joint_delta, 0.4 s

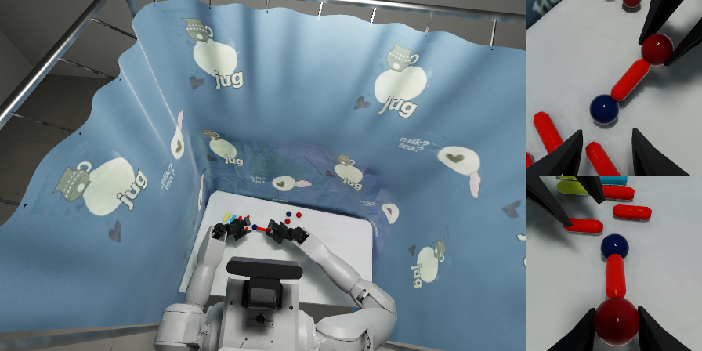R joints -17 -43 53 102 -24 -26 26, 462 -14 53, 24 73 -64, 95 -33 -2, 33. L joints -10 13 -7 -107 -28 27 65, 464 99 64, 35 -65 -68, -89 -45 -2, 40. Camera 53 12 1400, 49 2 -87, 9 -100 2

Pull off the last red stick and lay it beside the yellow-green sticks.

R430491538450535565626494 L542508456532498467531501
